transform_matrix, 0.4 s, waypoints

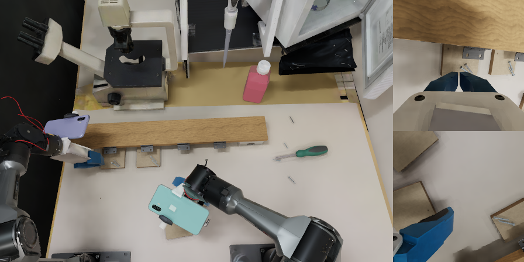R 213 -44 43, 9 13 -99, 49 86 15, 97. L 312 254 59, 15 -41 -90, 11 -90 42, 2. Camera 31 -43 973, 38 -2 -92, -4 -100 1
right matrix: -0.868 0.489 0.087 0.213 0.496 0.859 0.128 -0.044 -0.012 0.155 -0.988 0.043; gripper: 0.097
left matrix: 0.983 0.114 0.147 0.312 0.164 -0.899 -0.405 0.254 0.086 0.422 -0.902 0.059; gripper: 0.002

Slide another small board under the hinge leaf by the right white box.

right matrix: -0.982 0.185 0.037 0.203 0.186 0.982 0.033 -0.073 -0.031 0.040 -0.999 0.045; gripper: 0.098
left matrix: 0.983 0.114 0.147 0.313 0.164 -0.899 -0.405 0.254 0.086 0.422 -0.902 0.059; gripper: 0.003
